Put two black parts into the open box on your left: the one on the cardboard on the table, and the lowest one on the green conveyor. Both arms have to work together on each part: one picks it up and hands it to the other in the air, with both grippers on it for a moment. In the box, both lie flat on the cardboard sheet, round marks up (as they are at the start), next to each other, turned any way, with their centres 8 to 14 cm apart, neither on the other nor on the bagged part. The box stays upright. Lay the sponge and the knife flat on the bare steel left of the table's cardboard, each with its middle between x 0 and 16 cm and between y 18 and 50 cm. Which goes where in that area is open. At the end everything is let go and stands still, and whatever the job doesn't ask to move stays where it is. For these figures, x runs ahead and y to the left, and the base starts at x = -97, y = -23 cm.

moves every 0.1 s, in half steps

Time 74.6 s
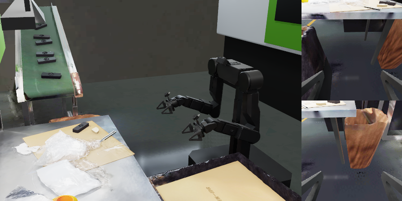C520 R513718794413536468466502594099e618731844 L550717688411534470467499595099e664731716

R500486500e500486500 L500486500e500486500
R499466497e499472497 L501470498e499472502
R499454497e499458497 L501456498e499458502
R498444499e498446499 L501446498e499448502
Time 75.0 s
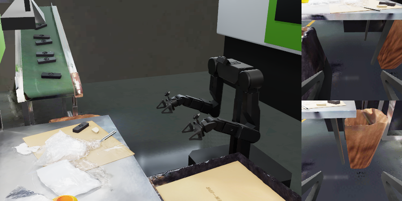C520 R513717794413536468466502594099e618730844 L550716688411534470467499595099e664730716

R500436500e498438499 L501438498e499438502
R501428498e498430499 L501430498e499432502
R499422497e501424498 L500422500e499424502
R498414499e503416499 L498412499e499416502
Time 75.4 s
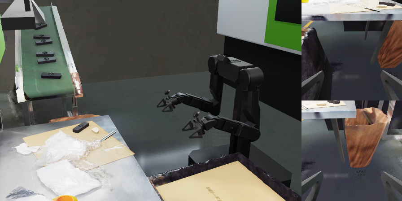C520 R513714794413539468466502594099e617727844 L551712688411535470467499595099e663727715

R496408499e503408499 L499406497e503408503
R496406501e504400499 L499408497e507400505
R496406501e508392501 L499408497e511392506
R494408500e512384502 L499408497e514384507
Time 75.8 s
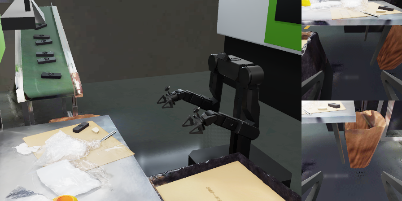C520 R513707794413538468467502594099e616724843 L551705687412535469467499594099e661724715

R494408498e516376503 L498408499e518374508
R497408497e520368503 L498410499e521368512
R499422496e527374503 L497424501e524374515
R498436495e531380502 L500438500e528380518
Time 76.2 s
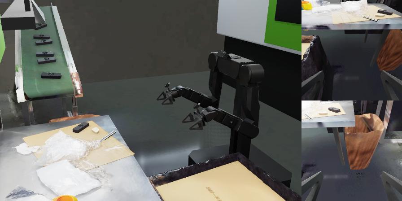C520 R513700794413538469467502594099e614721843 L550699687411534469467499594099e660721714

R499436497e533374503 L500436500e529372519
R499442497e533380503 L502444501e529378519
R499434497e533372503 L502434501e529370519
R499442497e533378503 L502442501e529376519
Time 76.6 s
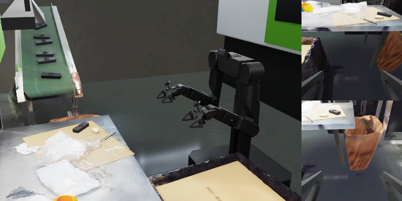C520 R513697794413537469467502594099e614718843 L550696687411534469467499594099e660718714

R499432497e533370503 L500432500e531368519
R499438497e533376503 L502438501e529374519
R497444497e533382503 L500442500e531380519
R499436497e533374503 L500436500e529372519
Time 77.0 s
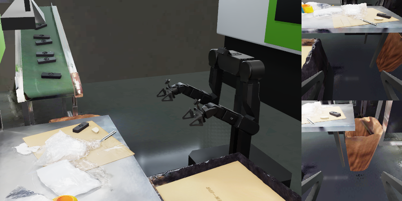C520 R513694794413537469467502594099e614715843 L550693687411534469467499594099e660715714

R499442497e533380503 L502444501e529378519
R499434497e533372503 L502434501e531370519
R499442497e533378503 L502442501e531376519
R499432497e533370503 L500432500e531368519
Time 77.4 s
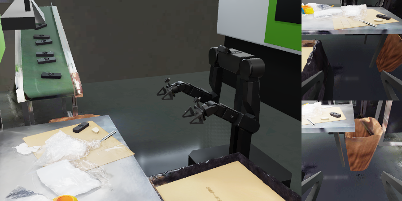C520 R513691794413538469467502594099e614712843 L550690687411535469467499594099e660712714

R499438497e533376503 L500440500e529374519
R499444497e533382503 L500444500e531380519
R497436497e533374503 L500436500e531372519
R499444497e533380503 L502444501e529378519
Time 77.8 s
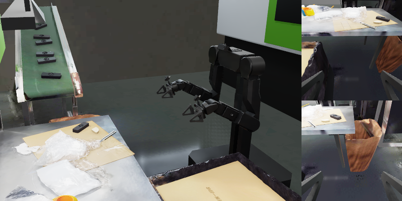C520 R513688794413537469467502594099e614709843 L550687687411534469467499594099e660709714

R499434497e533372503 L500436500e531370519
R499440497e533378503 L502442501e529376519
R499432497e533370503 L500432500e531368519
R499440497e533376503 L500440500e529374519
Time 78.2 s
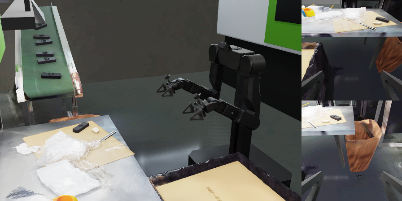C520 R513686794413538469467502594099e614706843 L550684687411535469467499594099e660706714

R497444497e533382503 L500444500e531380519
R499436497e533374503 L500436500e529372519
R499442497e533380503 L502444501e529378519
R499434497e533372503 L500436500e531370519
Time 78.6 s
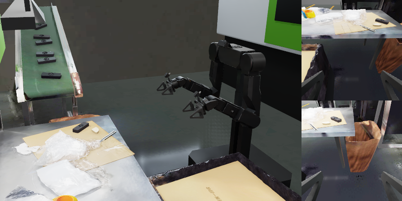C520 R513682794413537469467502594099e614703843 L550680687411534469467499594099e660703714

R499442497e533378503 L502442501e529376519
R499432497e533370503 L500432500e531368519
R499440497e533376503 L502440501e531374519
R497444497e533382503 L500444500e531380519
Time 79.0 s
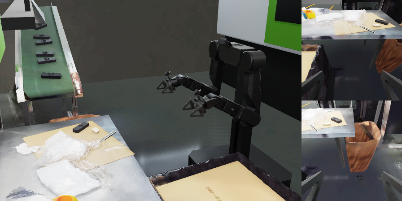C520 R513680794413538469467502594099e614700843 L550678687411535469467499594099e660700714

R499436497e533374503 L500436500e531372519
R499442497e533380503 L502446501e529378519
R499434497e533372503 L500436500e531370519
R499442497e533378503 L502444501e529376519
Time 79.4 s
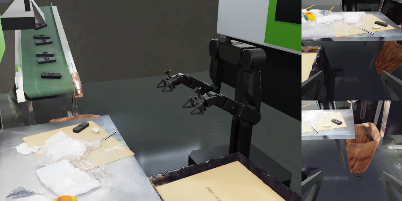C520 R513676794413537469467502594099e614697843 L550674687411534469467499594099e660697714

R499432497e533370503 L500432500e531368519
R499440497e533376503 L502440501e529374519
R497444497e533382503 L500444500e531380519
R499436497e533374503 L500436500e531372519
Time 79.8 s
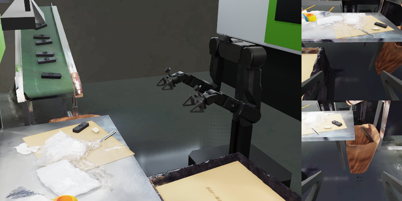C520 R513673794413537469467502594099e614694843 L550671687411534469467499594099e660694714

R499442497e533380503 L502446501e529378519
R499434497e533372503 L500436500e531370519
R499442497e533378503 L502442501e529376519
R499432497e533370503 L500432500e531368519
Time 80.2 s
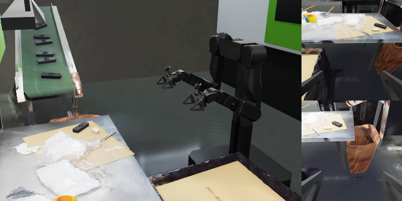C520 R513670794413538469467502594099e614691843 L550669687411534469467499594099e660691714

R499440497e533376503 L500440500e531374519
R497444497e533382503 L500444500e531380519
R497438497e533376503 L500440500e531374519
R499444497e533382503 L502448501e529380519
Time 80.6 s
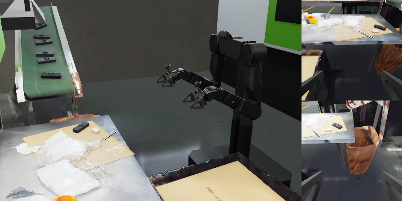C520 R513667794413537469467502594099e614688843 L550665687411534469467499594099e660688714

R499450497e533388503 L502452501e531386519
R499456497e533394503 L502460501e529392519
R499462497e531400502 L502466501e529398519
R499464497e527404501 L504474499e529404519
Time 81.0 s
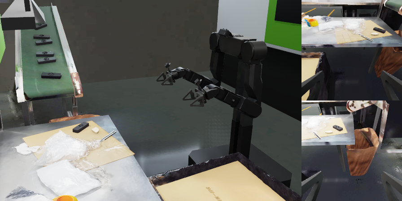C520 R512664794412535468467502594099e614685844 L550662687411532469467499594099e660685714

R501466498e527410501 L506478500e528410518
R503470499e527416501 L504474499e524416517
R503470499e525422500 L500468500e518422515
R502468501e521428501 L499466502e515428512
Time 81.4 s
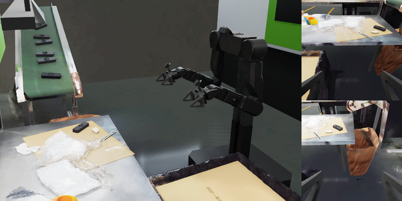C520 R512664794412536468466502594099e615682844 L550664687411534469467499594099e662682714

R500466500e517434500 L499466502e513434511
R501466498e513440498 L502468501e512440508
R501466498e511446498 L500468500e508446507
R503466499e510452497 L499466502e506452506
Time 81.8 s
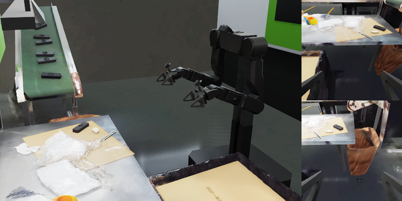C520 R512664794413536468466502594099e616679844 L550664687411534469467500594099e663679715

R500466500e505458498 L499466502e502458505
R500466500e503464499 L499466502e502464505
R499472502e503470499 L499474502e501470504
R499478502e503476499 L499478502e501476504
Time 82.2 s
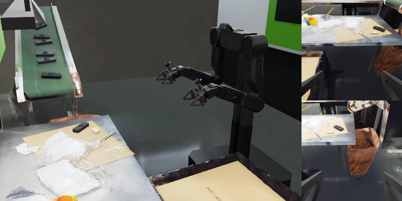C520 R512662794413536467466502594099e617676844 L550661687411534469467499594099e664676715

R499484502e503482499 L500482500
R499490502 L500488500
R497494501 L500492500
R497496501 L500494500
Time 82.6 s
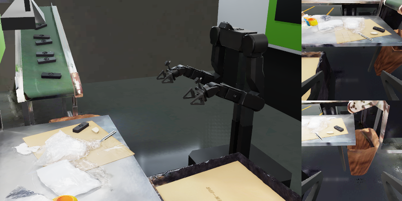C520 R512660793413536467466502594099e617674844 L550660688411534470467499595099e664674715

R497496501 L500494500
R497496501 L500494500
R497496501 L500494500
L501496498
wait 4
B505499500
B510498500
B514498500
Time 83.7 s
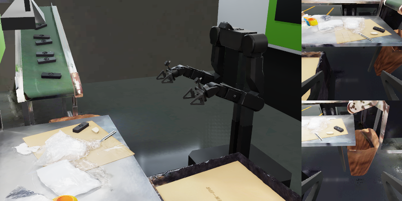C520 R512660793413536468466502594099e616674843 L550660687411534469467499594099e663674715

B518497500
B520496500
B520496500
B520496500
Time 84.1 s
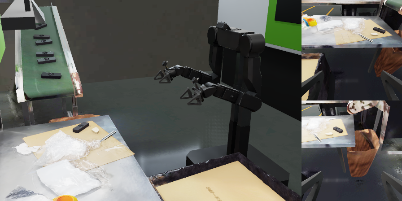C520 R508660793413536468466502594099e612674843 L546660686411534469467499594099e659674714

B520496500
B520496500
B520496500
B520496500
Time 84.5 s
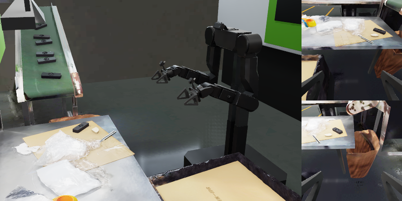C520 R502660792413536468466502594099e607674842 L541660686411534469467499594099e654674714

B521496500
B521496500
B521496500
B520496500
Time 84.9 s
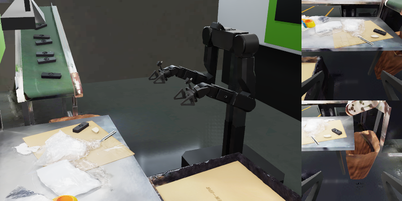C520 R497660791413536468466502594099e602674841 L536660685411534469467499594099e649674713

B520496500
B520496500
B520496500
B520496500
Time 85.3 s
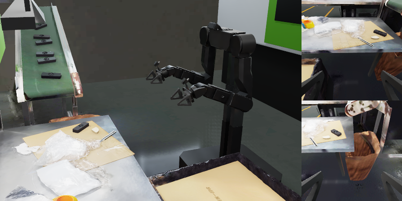C520 R493660790413536468466502594099e598674840 L531660684411534469467499594099e645674712

B520496500
B520496500
B520496500
B520496500
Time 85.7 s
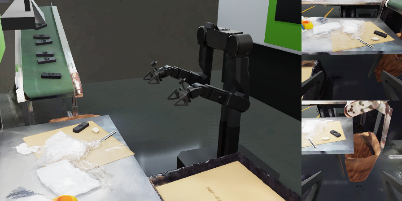C520 R488660789413536468466502594099e593674839 L526660683411534469467499594099e639674711

B520496500
B520496500
B520496500
B520496500
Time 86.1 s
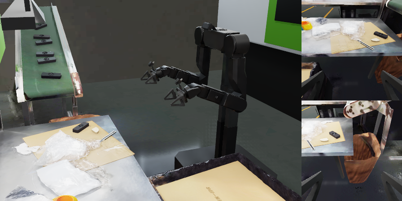C520 R483660789413536468466502594099e588674839 L521660682411534469467499594099e635674710

B521495500
B521495500
B521495500
B520496500
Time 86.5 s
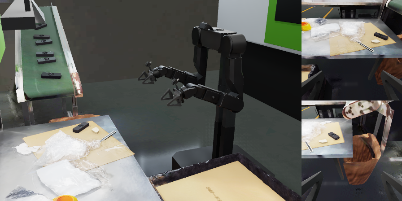C520 R478660788413536468466502594099e583674838 L516660682411534469467499594099e630674710

B520496500
B520496500
B520496500
B520496500
